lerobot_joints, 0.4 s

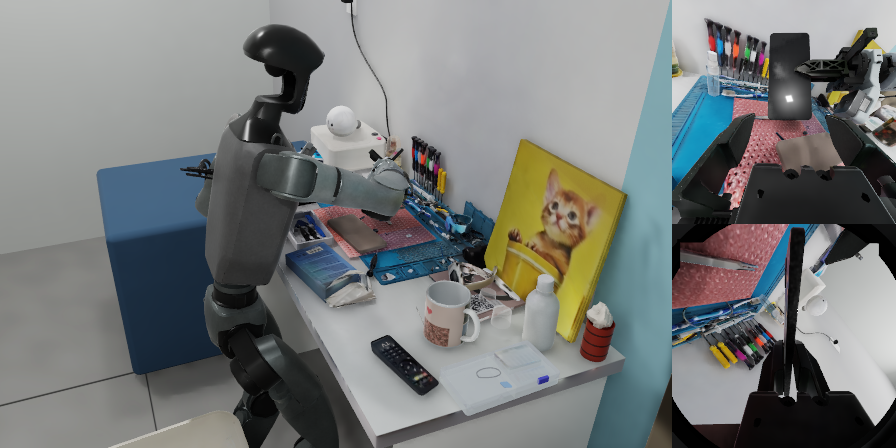R joints -86 -15 72 27 -69 -12 3, 325 178 134, 31 88 -36, -60 47 64, 7. L joints 13 10 39 -30 -35 30 -47, 233 217 101, 93 -36 -9, -31 -89 34, 81. Camera -248 -1051 739, 30 82 -49, 94 -35 0
{"right_j1.pos": -86.3, "right_j2.pos": -14.7, "right_j3.pos": 71.9, "right_j4.pos": 27.0, "right_j5.pos": -69.2, "right_j6.pos": -11.5, "right_j7.pos": 3.3, "right_grip.pos": 9, "left_j1.pos": 12.8, "left_j2.pos": 9.6, "left_j3.pos": 38.7, "left_j4.pos": -29.7, "left_j5.pos": -34.8, "left_j6.pos": 30.0, "left_j7.pos": -47.2, "left_grip.pos": 99}

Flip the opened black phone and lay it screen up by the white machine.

{"right_j1.pos": -86.3, "right_j2.pos": -14.7, "right_j3.pos": 71.9, "right_j4.pos": 27.0, "right_j5.pos": -69.2, "right_j6.pos": -11.5, "right_j7.pos": 3.2, "right_grip.pos": 0, "left_j1.pos": 8.1, "left_j2.pos": 9.0, "left_j3.pos": 35.0, "left_j4.pos": -28.4, "left_j5.pos": -32.3, "left_j6.pos": 30.9, "left_j7.pos": -42.9, "left_grip.pos": 100}
